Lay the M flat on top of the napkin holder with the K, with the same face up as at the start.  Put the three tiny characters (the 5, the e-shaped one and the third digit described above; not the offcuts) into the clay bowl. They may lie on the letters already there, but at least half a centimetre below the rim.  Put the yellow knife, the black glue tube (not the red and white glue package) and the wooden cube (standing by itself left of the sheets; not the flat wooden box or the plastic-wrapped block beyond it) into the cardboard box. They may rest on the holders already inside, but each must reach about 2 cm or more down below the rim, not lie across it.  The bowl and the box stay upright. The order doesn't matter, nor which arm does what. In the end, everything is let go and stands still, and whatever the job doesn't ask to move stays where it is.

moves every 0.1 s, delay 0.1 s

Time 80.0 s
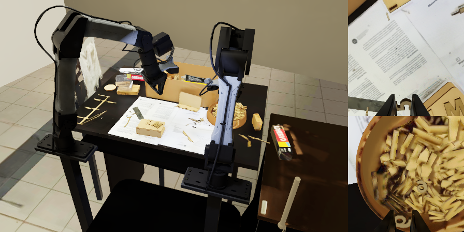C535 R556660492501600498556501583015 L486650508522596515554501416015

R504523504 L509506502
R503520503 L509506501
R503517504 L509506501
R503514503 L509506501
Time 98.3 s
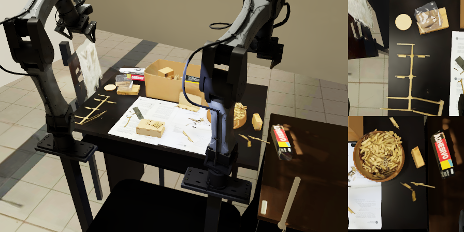C535 R567602470515589542595500467093 L413601525510589545596503472095

L501500488498501498500
L501500488498501498500
L501500489498501498500
L501500489498501498500
L501500489498501498500
L501500489498501498500
L501500489498501498500
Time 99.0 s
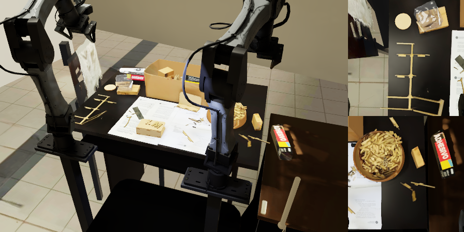C535 R567602470515589542595500467093 L413601525510589545596503471095

L501500490
L501499491
L501499493
L501499494
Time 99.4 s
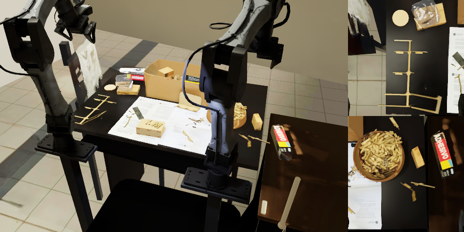C535 R567602470515589542595500467093 L413601523511590543596502471095

L500499495
L500499496
L500499496
L500499496
L500499496
L500499496
L500499497
L500501497
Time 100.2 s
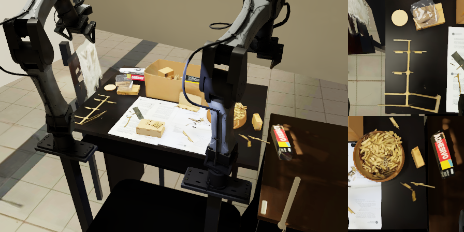C535 R567602470515589542595500467093 L413601523512589543596501470095

L500502499
L500503500
L500503500
L500503500
L500503500
L500503500
hold
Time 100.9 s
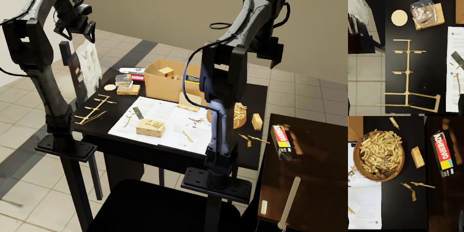C535 R567602470515589542595500467093 L413600522512589543596501470095

hold
hold
hold
hold
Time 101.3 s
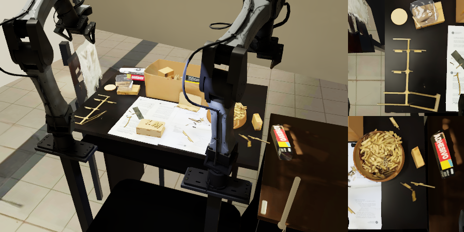C535 R567602470515589542595500467093 L413601522512590543596501470095

hold
hold
hold
hold
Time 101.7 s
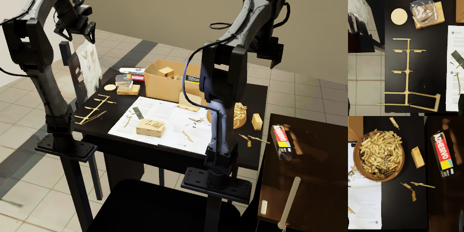C535 R567602470515589542595500467093 L413601522512590543596501470095

hold
hold
hold
hold
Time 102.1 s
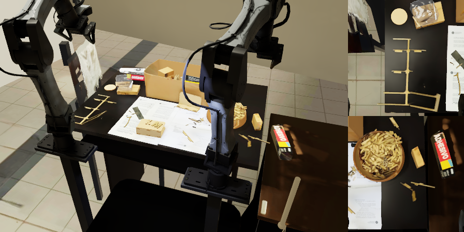C535 R567602470515589542595500467093 L413601522512590543596501470095

hold
hold
hold
hold
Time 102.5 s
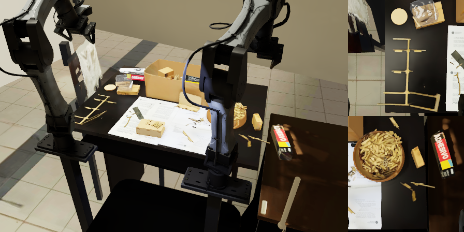C535 R567602470515589542595500467093 L413601522512590543596501470095

done
